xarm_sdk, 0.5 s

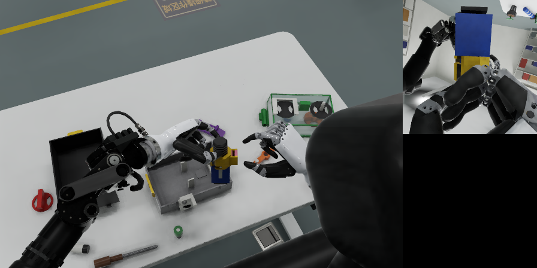R 346 -91 238, 22 97 2, 49 -13 86, 44, tips -68 107 188, -75 174 205, -73 119 151, -92 124 140, -112 129 130. L 368 -38 259, -47 -88 -13, 87 -42 -26, 29, tips 49 113 185, 52 179 195, 53 126 143, 74 131 135, 94 134 126. Camera -26 173 968, 51 -22 -83, -39 -92 0
right.set_servo_cartesian([345.8, -90.8, 237.7, 88.8, -30.2, 167.7])
right.set_gripper_position(407)
right.move_thumb(-68.4, 107.5, 188.3)
right.move_index(-74.9, 173.6, 204.6)
right.move_middle(-72.7, 119.1, 151.2)
right.move_ring(-92.2, 123.7, 140.1)
right.move_little(-111.8, 128.6, 130.0)
left.set_servo_cartesian([368.3, -37.9, 258.5, -116.2, 73.1, 126.7])
left.set_gripper_position(275)
left.move_thumb(48.8, 113.1, 184.9)
left.move_index(52.3, 179.0, 195.5)
left.move_middle(53.1, 126.2, 143.4)
left.move_ring(74.0, 130.9, 134.9)
left.move_little(94.4, 134.4, 126.3)

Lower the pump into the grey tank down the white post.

right.set_servo_cartesian([345.5, -92.1, 228.4, 88.8, -28.2, 165.9])
right.set_gripper_position(386)
left.set_servo_cartesian([367.6, -36.7, 255.9, -116.2, 72.8, 126.8])
left.set_gripper_position(0)
left.move_thumb(48.8, 112.9, 184.9)
